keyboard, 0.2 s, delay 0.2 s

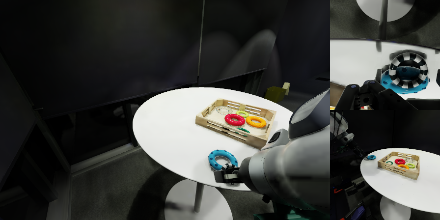R 191 369 256, -1 82 57, -100 2 -4, 82. Camera 403, -2 48 88, 100 4 0

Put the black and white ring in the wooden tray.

> d1 f2 w2
